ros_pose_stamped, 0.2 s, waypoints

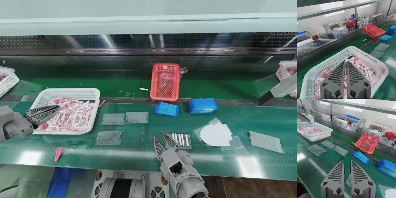R 458 -186 103, 75 34 -57, 53 -83 20, 26. L 564 299 137, 77 -34 -55, -52 -83 -21, 6. Camera 332 -165 611, 53 6 -85, 5 -100 -4
right_pose: {position: {x: 0.4579, y: -0.1864, z: 0.1033}, orientation: {x: -0.837, y: -0.291, z: -0.461, w: 0.044}}
right_gripper: {position: 0.0262}
left_pose: {position: {x: 0.5636, y: 0.2986, z: 0.1371}, orientation: {x: 0.831, y: -0.290, z: 0.474, w: 0.038}}
left_gripper: {position: 0.0060}

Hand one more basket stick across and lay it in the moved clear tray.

right_pose: {position: {x: 0.4613, y: -0.1590, z: 0.1109}, orientation: {x: -0.792, y: -0.381, z: -0.473, w: 0.051}}
right_gripper: {position: 0.0270}
left_pose: {position: {x: 0.5429, y: 0.2446, z: 0.1366}, orientation: {x: 0.782, y: -0.391, z: 0.483, w: 0.051}}
left_gripper: {position: 0.0000}
